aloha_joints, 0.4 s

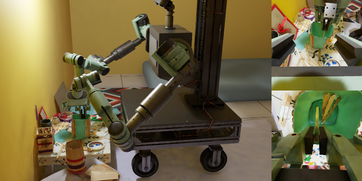R joints 160 -102 -115 -57 28 120 -37, 522 -35 121, 0 -8 -100, 100 -3 0, 9. L joints 44 64 -50 -105 -72 62 17, 549 101 227, 9 -75 -65, -99 -12 -1, 68. Torso joints 46. Base. Head 0 58. Camera 444 1643 876, -13 -93 -34, -99 13 0
[0.767, 1.109, -0.870, -1.834, -1.261, 1.090, 0.302, 0.90, 2.794, -1.788, -2.004, -1.002, 0.495, 2.094, -0.653, 0.11, 0.046, 0.000, 0.000, 0.000, 0.000, 1.011]

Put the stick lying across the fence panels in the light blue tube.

[0.767, 1.109, -0.870, -1.834, -1.261, 1.090, 0.302, 0.93, 2.796, -1.791, -2.005, -1.002, 0.493, 2.094, -0.653, 0.24, 0.046, 0.000, 0.000, 0.000, 0.000, 1.011]
